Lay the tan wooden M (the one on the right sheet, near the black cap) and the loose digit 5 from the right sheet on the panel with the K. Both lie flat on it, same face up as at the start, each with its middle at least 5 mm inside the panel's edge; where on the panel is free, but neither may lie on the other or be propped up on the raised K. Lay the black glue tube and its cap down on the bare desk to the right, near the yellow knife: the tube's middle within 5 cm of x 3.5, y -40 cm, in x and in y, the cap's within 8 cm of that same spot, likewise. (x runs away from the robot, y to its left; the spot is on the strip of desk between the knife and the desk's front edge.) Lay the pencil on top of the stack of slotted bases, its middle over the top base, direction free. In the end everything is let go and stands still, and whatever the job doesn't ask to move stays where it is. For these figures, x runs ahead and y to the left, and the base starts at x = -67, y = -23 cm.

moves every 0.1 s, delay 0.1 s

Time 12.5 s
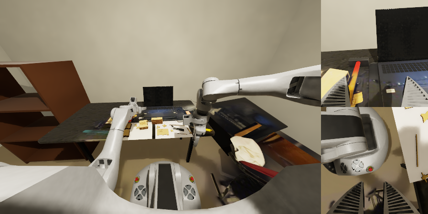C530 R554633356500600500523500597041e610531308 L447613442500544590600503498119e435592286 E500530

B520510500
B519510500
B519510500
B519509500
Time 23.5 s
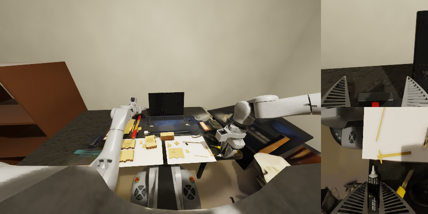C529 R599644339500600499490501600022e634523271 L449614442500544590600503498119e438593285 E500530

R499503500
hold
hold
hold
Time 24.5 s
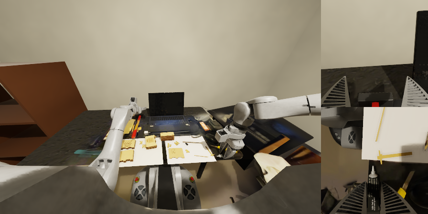C529 R599645340499600499490501600028e634523271 L449614442500544590600503498119e438593285 E500530

hold
hold
hold
R501492500
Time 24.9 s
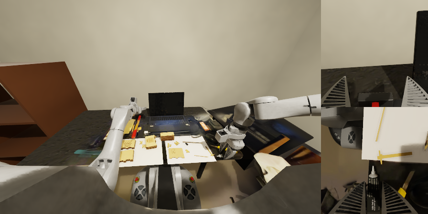C529 R599645339499600500490500600031e634523271 L449614442500544590600503498119e438593285 E500530

R500485500
R490477508500502500500
R480473514500504500500
R474484516500503500500
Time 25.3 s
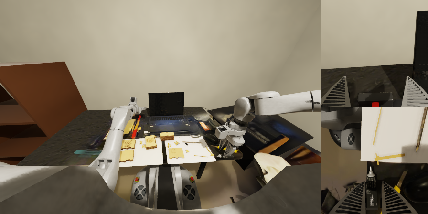C529 R596638342499600500493500600031e633522272 L449614442500544590600503498119e438593285 E500530

R472497515499503500500
R473503512498503499500
R474505512498503499500
R472505514498504499500
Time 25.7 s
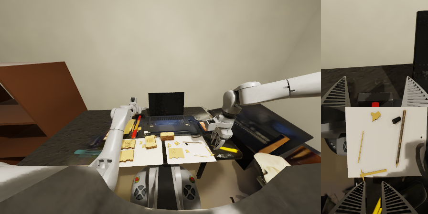C529 R583634351498600500499500600031e628517287 L449614442500544590600503498119e438593285 E500530

R474505514499503499500
R473505513499503499500
R471503514499504500500
R474503514499503499500
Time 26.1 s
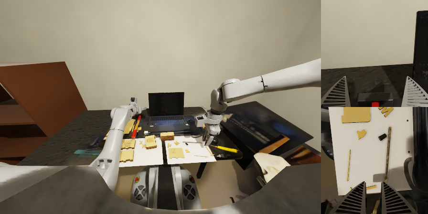C529 R573634357499600500504500600031e622516298 L449614442500544590600503498119e438593285 E500530

R484504507
R486503506499501500500
R485501507
R485501507500502500500
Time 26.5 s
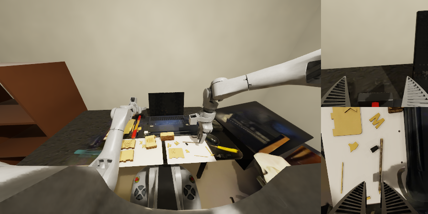C529 R566635362499600500507500600031e616517306 L449614442500544590600503498119e438593285 E500530

R487501505
R490501504
R491501504
R491501503499501501500
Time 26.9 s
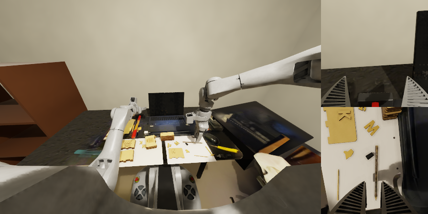C529 R563635364500600500508500600031e613518309 L449614442500544590600503498119e438593285 E500530

R491501502
R492500502
R492500502500501500500
R494500500
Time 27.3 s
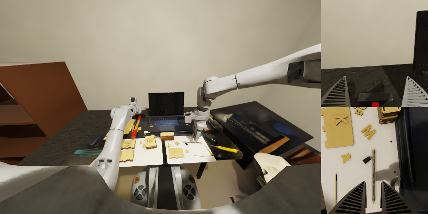C529 R560635365499600500509500600031e611519311 L449614442500544590600503498119e438593285 E500530

R496501499
R496500499
R496500499
R497500499
R497500499
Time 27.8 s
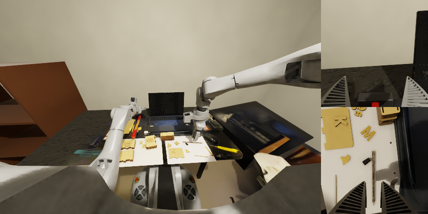C529 R559635365500600500510500600031e610519311 L449614442500544590600503498119e438593285 E500530

hold
hold
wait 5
R499508500
R499514500
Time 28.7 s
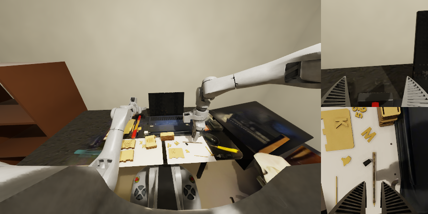C529 R559636366499600500510500600031e610520312 L449614442500544590600503498119e438593285 E500530

R498515499
R497513499
R498509499
R498507499
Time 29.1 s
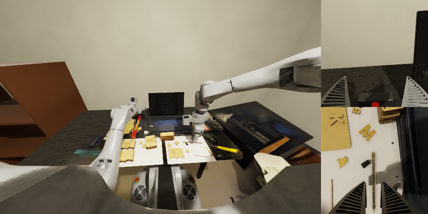C529 R559641365500600500510500599031e609522312 L449614442500544590600503498119e438593285 E500530

R499507500
R499507500
R499507500
R499505500
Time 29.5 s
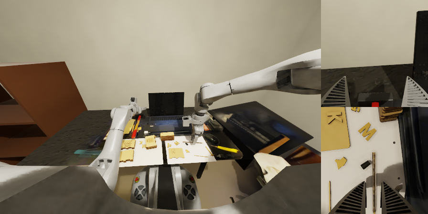C529 R559643365500600500510500599031e609524313 L449614442500544590600503498119e438593285 E500530

R499504500
R499502501
R499502501
hold
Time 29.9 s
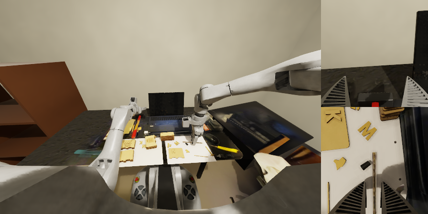C529 R559645365500600500510501599031e609524313 L449614442500544590600503498119e438593285 E500530

hold
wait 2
R499500500500499500495
R499500500500499500495
R500500500500500500492
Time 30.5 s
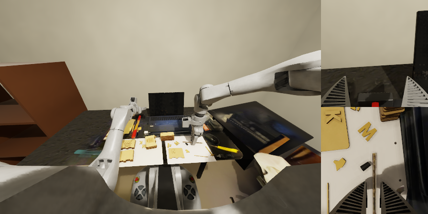C529 R558645365499600500510500600026e608525313 L449614442500544590600503498119e438593285 E500530

R501500500500500500492
R501500500500500500492
R501500500500500500492
R501500500500500500493
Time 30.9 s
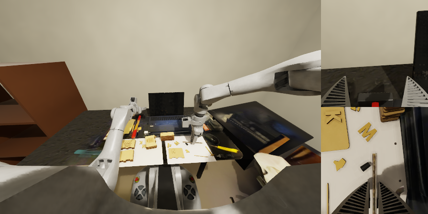C529 R558645365499600500510500600012e608525313 L449614442500544590600503498119e438593285 E500530

R501500500500500500495
R501500500500500500495
R501500500500500500495
R501500499500500500495
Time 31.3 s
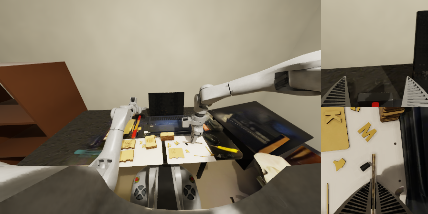C529 R558645366499600500510500600006e609525313 L449614442500544590600503498119e438593285 E500530

R501500499500500500495
R500500499500500500495
R500495500500500500506
R500490500
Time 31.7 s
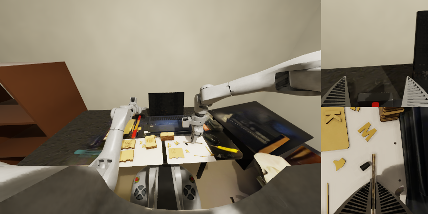C529 R558645365499600500510501600006e609524313 L449614442500544590600503498119e438593285 E500530

R501479500
R501471500
R501480501
R501492500
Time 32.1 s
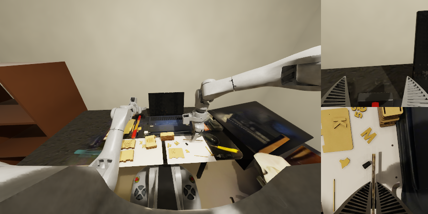C529 R558637366499600500509500600006e610520312 L449614442500544590600503498119e438593285 E500530

R501499498
R501500498
R501500498
R501500498
R501500498
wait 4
R480487504500498500500
R460474508500495500500
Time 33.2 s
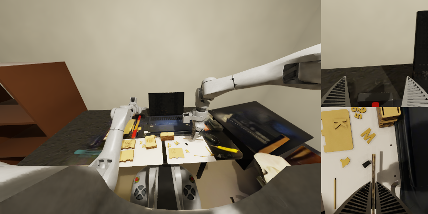C529 R557636365499600499510501600006e609519313 L449614442500544590600503498119e438593285 E500530

R455475512501494500500
R462483510500496499500
R464486509500497500500
R475491506
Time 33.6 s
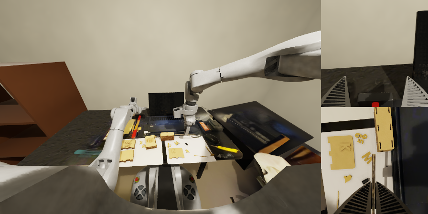C529 R542627369500600499504501600006e598516319 L449614442500544590600503498119e438593285 E500530

R475498504500497500500
R467500506500496500500
R460500506500496500500
R472501504
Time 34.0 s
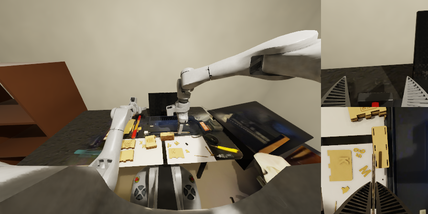C529 R529625372500600499500501600006e588516324 L449614442500544590600503498119e438593285 E500530

R472501503500497500500
R466501505500497501500
R463501506500496501500
R472501505500496500500
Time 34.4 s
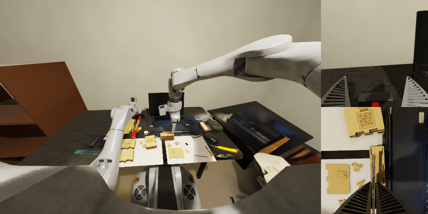C529 R520626374500600499497501600006e579517327 L449614442500544590600503498119e438593285 E500530

R476504504501497500500
R479506503
R482506503
R486505503500498501500
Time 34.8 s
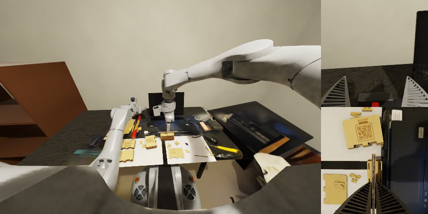C529 R512627375500600499495501600006e572519328 L449614442500544590600503498119e438593285 E500530

R488504502
R492506501
R495507500
R496508500
